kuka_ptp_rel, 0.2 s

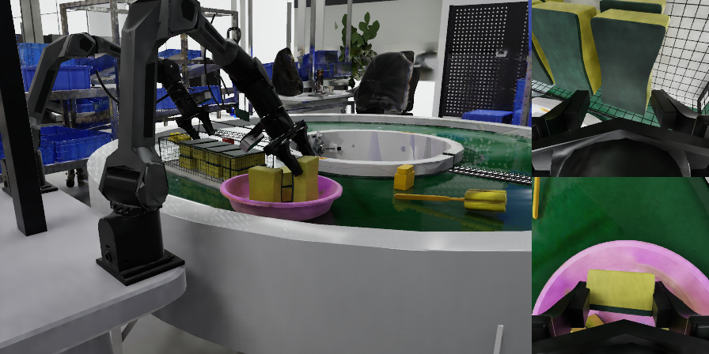R joints 13 103 -67 -36 53 -71, 384 -309 110, 33 -43 -84, -93 -32 -20, 53. L joints -5 118 -91 -25 49 6, 477 198 99, 33 -34 -88, 1 93 -36, 68. Camera -315 -960 327, 65 72 -25, 74 -67 0

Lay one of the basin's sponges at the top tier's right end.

R: PTP_REL {A1 3.40, A2 -2.44, A3 -2.68, A4 -4.36, A5 1.11, A6 17.06}
R: GRIP(36.3)
L: PTP_REL {A1 0.54, A2 -8.19, A3 5.70, A4 0.11, A5 1.05, A6 0.05}
L: GRIP(68.9)
